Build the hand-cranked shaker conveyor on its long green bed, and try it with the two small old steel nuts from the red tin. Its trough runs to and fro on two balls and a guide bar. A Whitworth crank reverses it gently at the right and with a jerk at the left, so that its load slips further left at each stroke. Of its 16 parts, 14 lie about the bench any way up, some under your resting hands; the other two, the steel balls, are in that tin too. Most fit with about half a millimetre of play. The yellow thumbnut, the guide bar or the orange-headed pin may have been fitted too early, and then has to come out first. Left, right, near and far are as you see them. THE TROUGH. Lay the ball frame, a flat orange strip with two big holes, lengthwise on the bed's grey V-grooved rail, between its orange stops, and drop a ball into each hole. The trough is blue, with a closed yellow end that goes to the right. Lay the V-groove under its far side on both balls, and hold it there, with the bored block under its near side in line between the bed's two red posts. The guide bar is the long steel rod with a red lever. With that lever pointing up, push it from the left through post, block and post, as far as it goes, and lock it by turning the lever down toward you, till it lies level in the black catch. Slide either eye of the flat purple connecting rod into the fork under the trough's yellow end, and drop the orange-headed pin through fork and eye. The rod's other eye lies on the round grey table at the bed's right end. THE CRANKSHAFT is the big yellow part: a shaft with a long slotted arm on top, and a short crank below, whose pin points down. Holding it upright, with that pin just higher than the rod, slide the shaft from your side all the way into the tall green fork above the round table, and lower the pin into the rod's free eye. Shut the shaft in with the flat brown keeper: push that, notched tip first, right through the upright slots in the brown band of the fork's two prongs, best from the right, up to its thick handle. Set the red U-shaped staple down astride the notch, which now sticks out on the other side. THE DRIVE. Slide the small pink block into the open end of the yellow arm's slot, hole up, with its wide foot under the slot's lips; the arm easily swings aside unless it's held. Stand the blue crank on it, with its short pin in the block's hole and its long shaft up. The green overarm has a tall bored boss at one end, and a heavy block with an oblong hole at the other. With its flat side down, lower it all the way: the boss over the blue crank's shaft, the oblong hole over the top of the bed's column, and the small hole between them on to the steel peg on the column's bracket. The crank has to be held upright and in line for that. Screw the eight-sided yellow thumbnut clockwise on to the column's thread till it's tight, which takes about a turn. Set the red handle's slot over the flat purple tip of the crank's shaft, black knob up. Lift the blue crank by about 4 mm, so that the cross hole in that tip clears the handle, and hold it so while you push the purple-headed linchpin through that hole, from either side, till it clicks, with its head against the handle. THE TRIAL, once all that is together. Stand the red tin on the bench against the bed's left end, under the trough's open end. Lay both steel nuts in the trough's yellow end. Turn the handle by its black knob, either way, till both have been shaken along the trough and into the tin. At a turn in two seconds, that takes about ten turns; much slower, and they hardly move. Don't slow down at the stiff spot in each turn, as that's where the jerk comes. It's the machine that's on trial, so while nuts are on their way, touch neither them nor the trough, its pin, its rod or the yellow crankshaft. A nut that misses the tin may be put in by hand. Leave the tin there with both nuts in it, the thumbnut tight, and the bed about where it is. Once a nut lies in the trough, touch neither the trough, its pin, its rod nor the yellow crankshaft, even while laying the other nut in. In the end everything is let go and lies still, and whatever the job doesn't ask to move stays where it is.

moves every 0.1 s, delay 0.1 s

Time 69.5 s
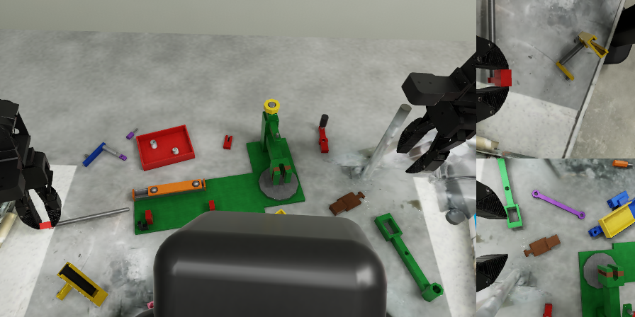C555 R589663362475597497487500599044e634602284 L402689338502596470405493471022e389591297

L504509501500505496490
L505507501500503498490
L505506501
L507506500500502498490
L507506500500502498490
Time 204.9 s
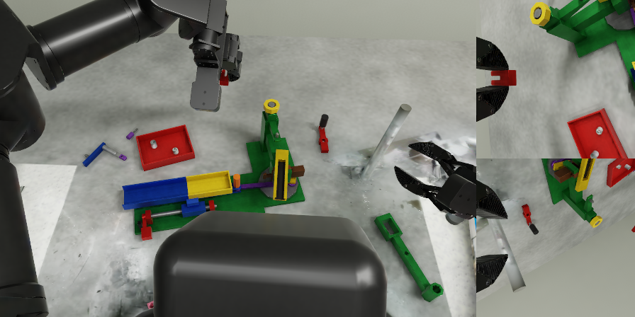C555 R588661365461540583544429555045e639604235 L495651413508587549401501513020e432587327

L516510489494498491490e495506500
L522516483492498486490e492510499
L527517478489496481490e488513498
L531517474486494478490e487516498
L534515472485493476490e486518498
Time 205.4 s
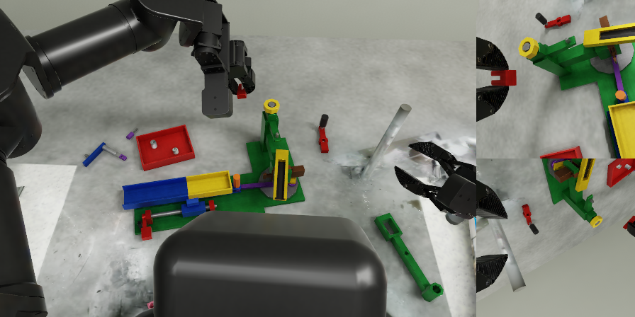C555 R588661365461540583544429555045e639604235 L508656404530589535405531504020e429591327

L533513471483491475490e484520496
L531509472480488474490e484521495
L528506475479486473490e483522494
L523505479478484473490e482522492
L517506482476482475490e482523491
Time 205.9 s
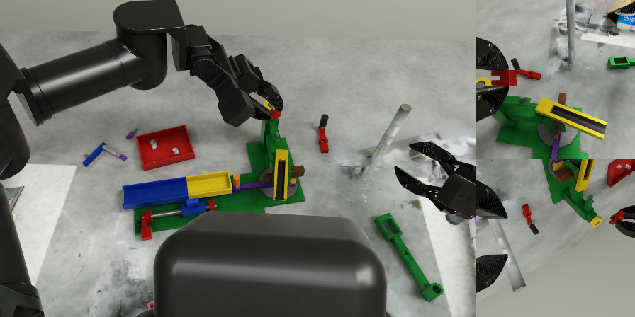C555 R588661365461540583544429555045e639604235 L524658392562577518429564472020e422600325

L510507486475480477490e482522490
L504510488474479479490e482522489
L498516490473479482490e483521488
L494521490473480485490e484520488
L491525489474481488490e485518487
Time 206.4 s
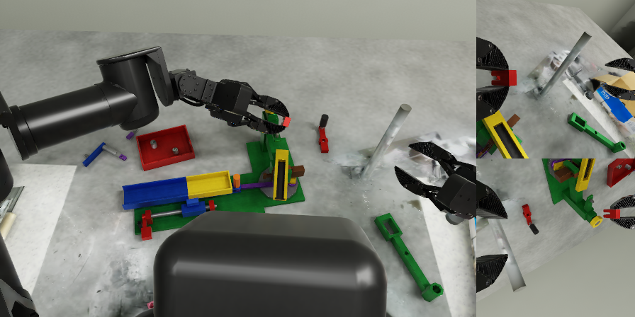C555 R588661365461540583544429555045e639604235 L527661387582555515474558423020e413610320

L489528486474482490490e485517486
L488530483475483492490e486515486
L487530482477485495490e487513487
L488528480480488497490e489511488
L490525480482490497490e491509490
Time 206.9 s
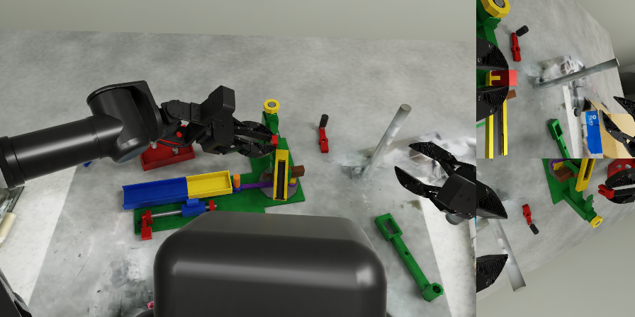C555 R588661365461540583544429555045e639604235 L521674381584551518509520402020e407617314

L492522481485492498490e493507491
L494517485489495499490e495505493
L496510489494498500490e497503496
L498505495e498502498
L499502498
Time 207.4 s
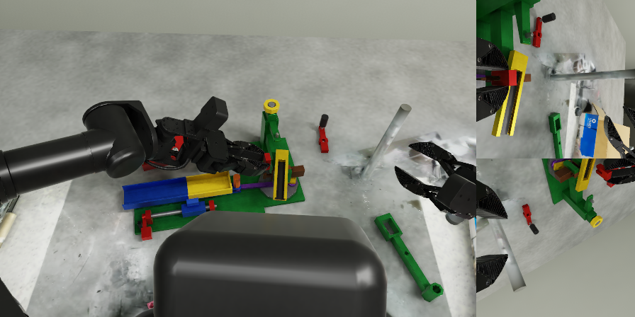C555 R588661365461540583544429555045e639604235 L518681375583553517519501402020e404619311

L500502498
L499502498
L499502498
L499502498
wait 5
L502503500
L503505501
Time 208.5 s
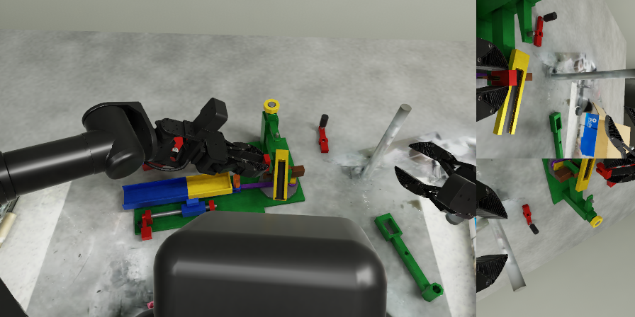C555 R588661365461540583544429555045e639604235 L518682375583553516519500402020e404620311

L503505501
L503505502
L503507502
L503506501
L503506501
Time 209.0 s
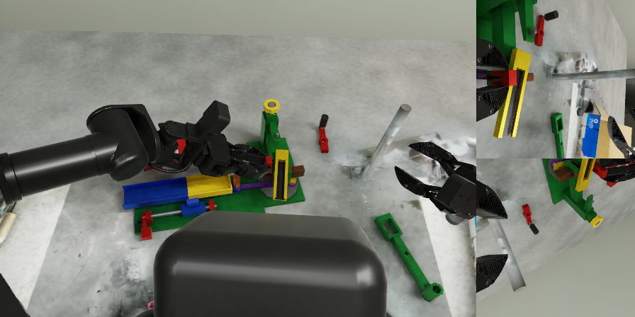C555 R588661365461540583544429555045e639604235 L519684375583553516519500402020e405621312

L504506501
L503506501
L501507501
L501507501
L501507500
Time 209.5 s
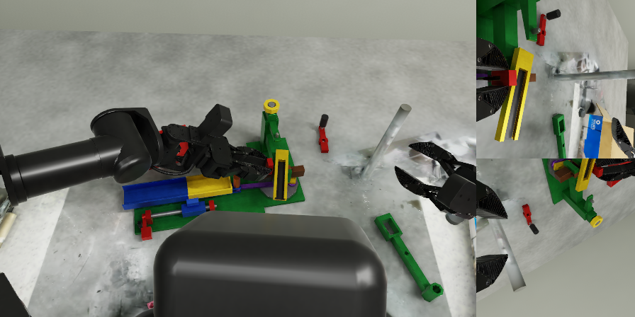C555 R588661365461540583544429555045e639604235 L520687375583553516519501402020e406622312

L501507500
L500507500
L501506500
L501507500
L501507500
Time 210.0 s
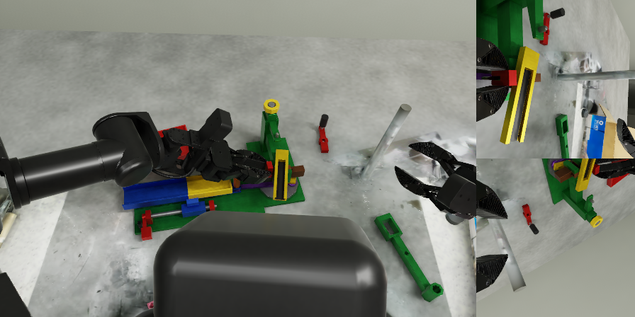C555 R588661365461540583544429555045e639604235 L520690375583553516519501402020e407624312

L500507500
L501507500
L501507500
L501507500
L501507500
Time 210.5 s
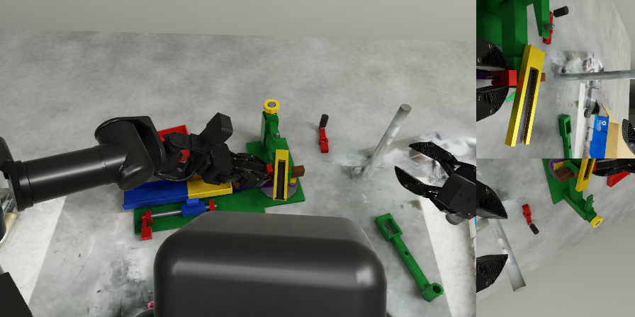C555 R588661365461540583544429555045e639604235 L520693375583553516519501402020e408625312

L501507500
L500507500
L500504500
hold
hold
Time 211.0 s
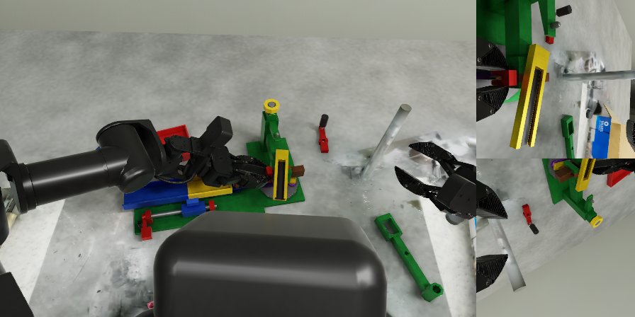C555 R588661365461540583544429555045e639604235 L520695375583553516519501402020e408626312

hold
L501501500500500499521
L500501500500500500521
L500501500500500500517
L501499500500500500507
hold
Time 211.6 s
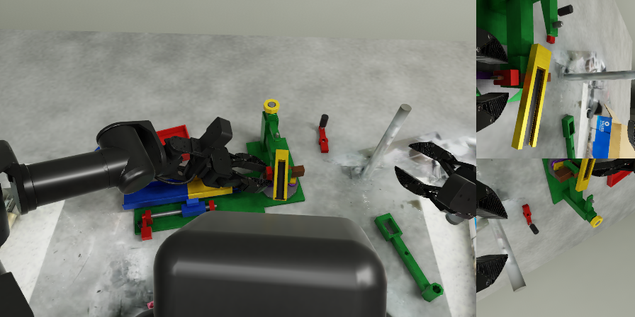C555 R588661365461540583544429555045e639604235 L520695375584553516519500402038e408626312

hold
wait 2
L494495499
L488491498
L481486498
L480481497
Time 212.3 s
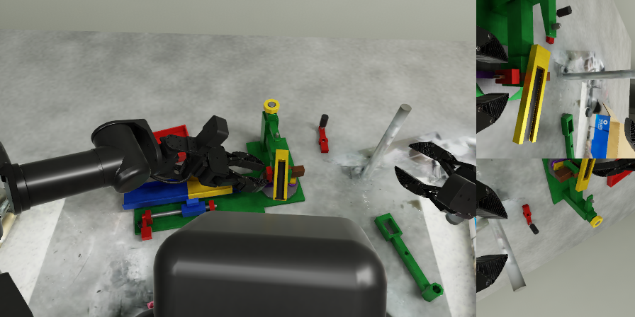C555 R588661365461540583544429555045e639604235 L517693374584552516519500402039e406625311

L487474499
L494470500
L499480500
L499493501
hold
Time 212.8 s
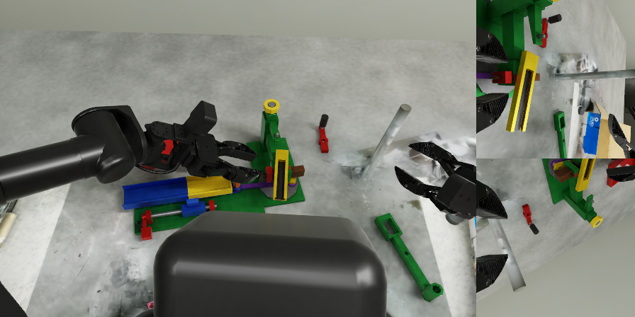C555 R588661365461540583544429555045e639604236 L513683374584552516519501402039e401620308

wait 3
R498501501500499500500e501500502
R492501504500495498500e502500509
R483503507500489494500e503500519
R475503511500485491500e504500529
R469505514500481489500e504501538
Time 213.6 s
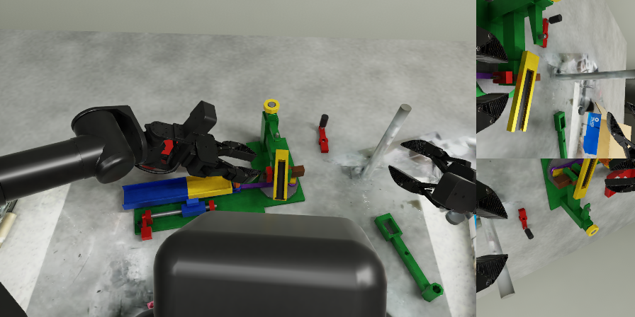C555 R584662366456543579535427559045e640604241 L513683374584552516519500402039e401620308

R463506515500478486500e502501546
R461507517501476483500e499501552
R457508518501474481500e495501558
R458511519501473478500e489502562
R459508522503473476500e483500564
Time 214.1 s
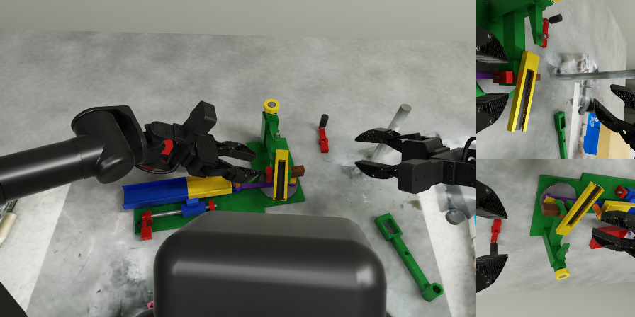C555 R563669375442563552478426564045e638605269 L513683374584552516519500402039e401620308

R460506524504474475500e476499565
R461504526505476474500e470499564
R463500529506478474500e464499561
R464496530507480474500e458499557
R465492532508483474500e454499552
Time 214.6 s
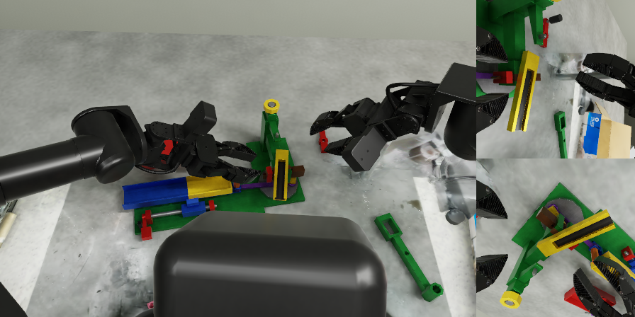C555 R547672386458583536428445542045e626605297 L513683374584552516519500402039e401620308

R465487531508485475500e450498547
R465483529508488477500e449498540
R467480526509490479500e450498533
R468479522509492481500e453498526
R471480518508494483500e456498521
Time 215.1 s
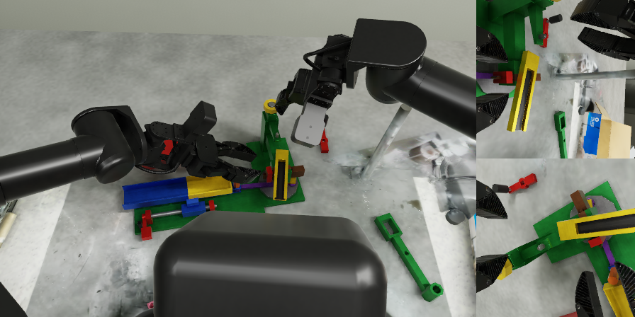C555 R532666401491590542403483516045e601604319 L513683374584552516519500402039e401620308

R474481513507496486500e461498516
R479482510506497489500e469498511
R484486507504498493500e477498507
R491491504502499496500e486498504
R497495502e495499501
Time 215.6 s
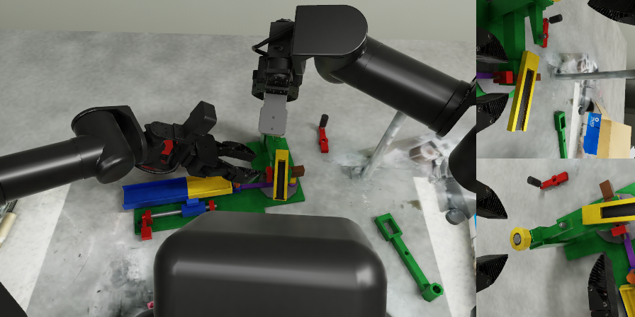C555 R523659406505587549401499511045e587604325 L513683374584552516519500402039e401620308

R499497501
R499498501
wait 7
R500505501500500500507
R500510501500501500507
R500514501500502500505
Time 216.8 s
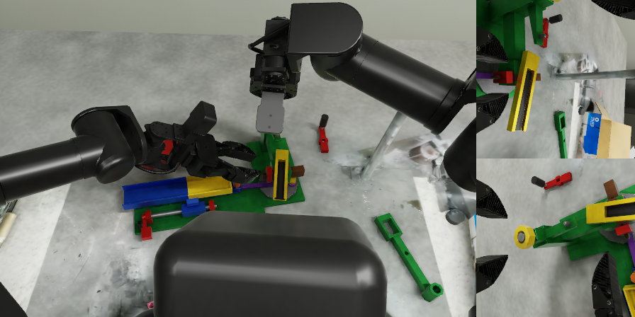C555 R523659407506586550401500512050e585604326 L513683374584552516519500402039e401620308

R499515500
R499513499
R500511500
R500510501
R500510502
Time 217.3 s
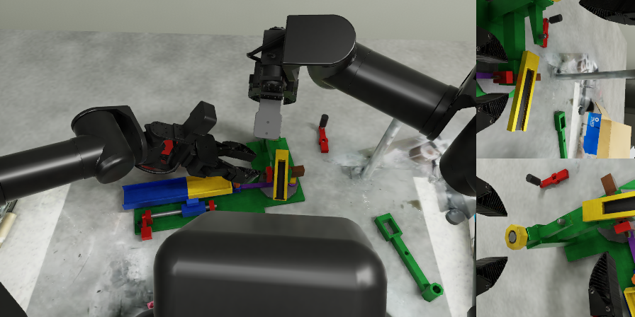C555 R523664408506586550401500513051e585606326 L513683374584552516519500402039e401620308

R500509501499501500500
R500508500
R500508500
R500508501
R500507501
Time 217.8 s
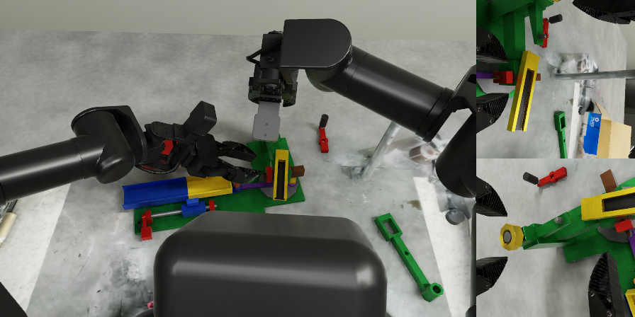C555 R523667409507586550401500514051e584607326 L513683374584552516519500402039e401620308

R500506500
R500506500
R500505500
R500505500
R500505500
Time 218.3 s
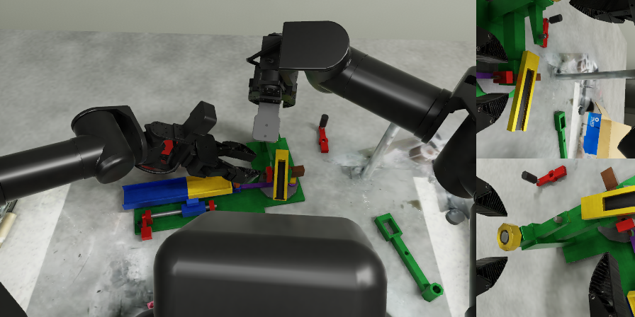C555 R523668409507586550401500514051e583607326 L513683374584552516519500402039e401620308

R500506499
R500506500
R500505500
R500505500
R500505500
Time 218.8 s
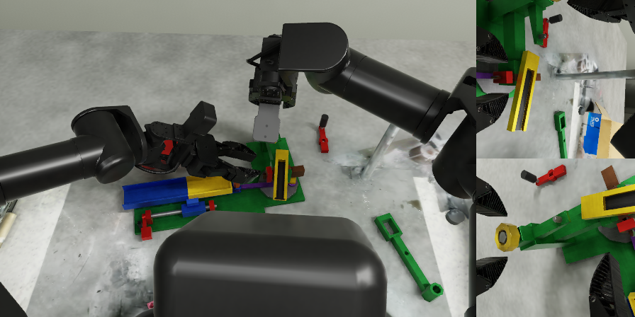C555 R523669410507586550401500514051e583608326 L513683374584552516519500402039e401620308

R500506500
R500505500
R499505500
R499505500
R500505499
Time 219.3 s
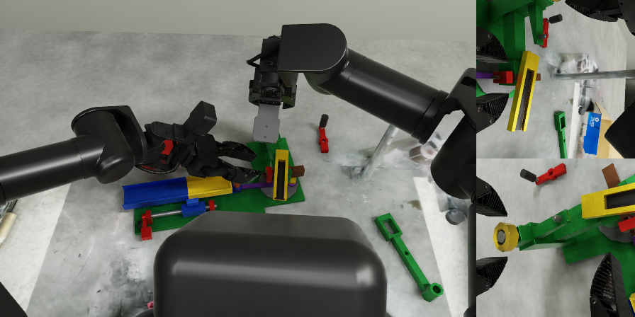C555 R523670410507586550401500514051e583608326 L513683374584552516519500402039e401620308

R500504499500501500473
R500503499500501500473
R500503498499500500479
R500503498499499500487
R500503498499500500487
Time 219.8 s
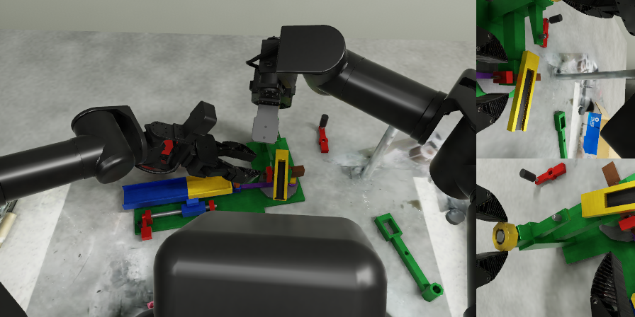C555 R523670411507586550401500514037e583608326 L513683374584552516519500402039e401620308

R500503498500500500487
R500503498
R500503498
R500503499
R500502499
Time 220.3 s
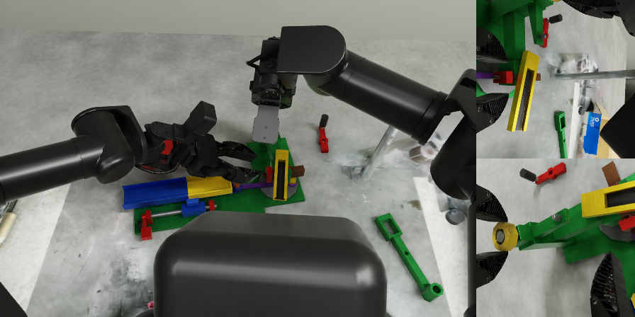C555 R523670411507586550401500514037e583608326 L513683374584552516519500402039e401620308

R500502499
R500502499
R500502499
R500502499
R500501499500492500490
R499500500500484500490
R500500500500481500490
R499500500500481500490
R500500500500481500490
R500500500500481500490
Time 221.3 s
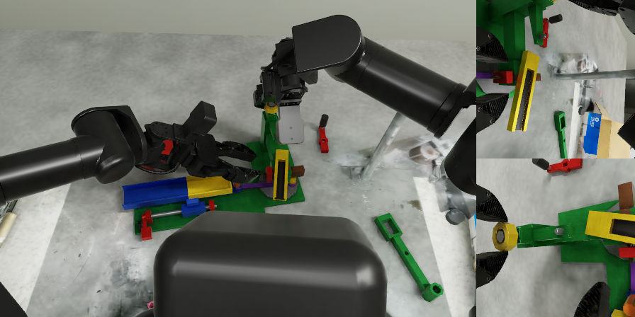C555 R522670411492586550401500485037e586604326 L513683374584552516519500402039e401620308

R500500500500481500490
R500499500500482500490
R500500500500482500490
R500500500500481500490
R500499500500481499490
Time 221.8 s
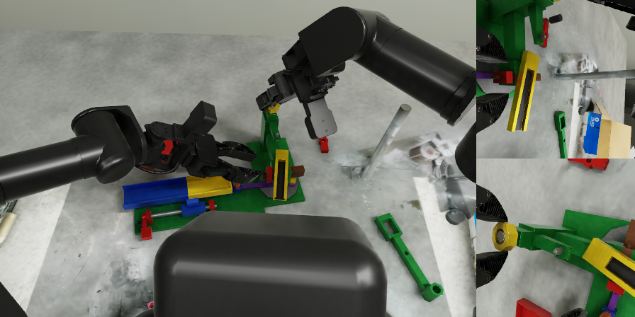C555 R522670410474586544412499452037e587599325 L513683374584552516519500402039e401620308

R500499500500481499490
R499499500501481499490
R500500500501482500490
R500500500501481500490
R500500500500481499490
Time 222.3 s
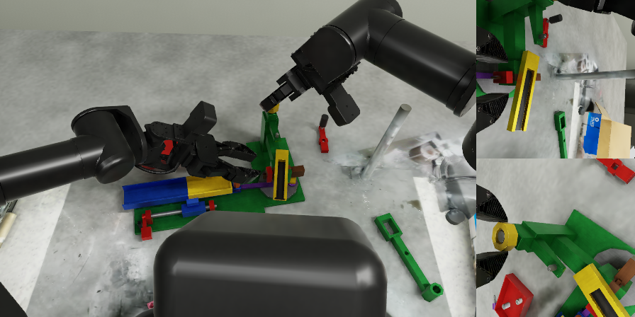C555 R521670410461586533434499425037e586594325 L513683374584552516519500402039e401620308

R500500500500481499490
R500500500501481499490
R500500500501481500490
R500500499501481500490
R500500500501481499490
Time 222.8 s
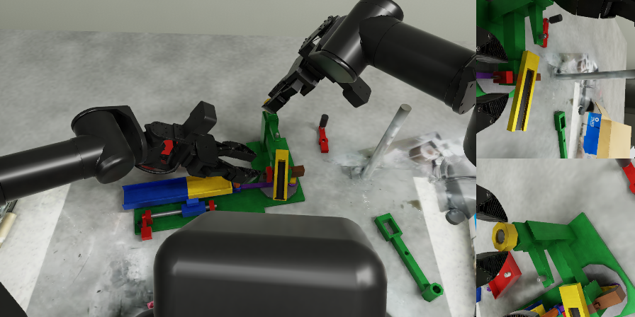C555 R521670409452586517464499407037e584593326 L513683374584552516519500402039e401620308

R500500500500481499490
R500500500500481500490
R500500500500481500490
R500500500500489500490
R500500501500497500490
